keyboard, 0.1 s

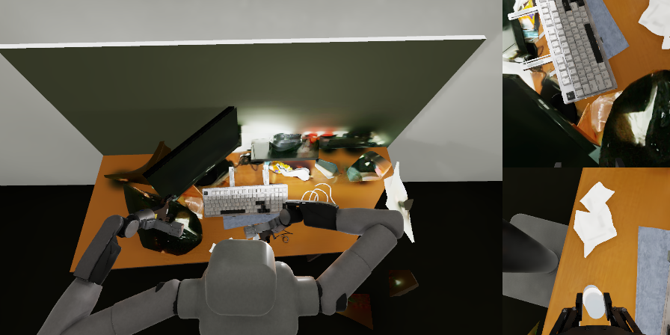R 36 1161 248, -47 87 -13, -27 0 96, 26. L -323 1025 345, 30 80 52, -23 59 -77, 70. Camera 1258, 1 89 46, 100 -1 0

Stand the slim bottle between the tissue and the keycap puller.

R> x11
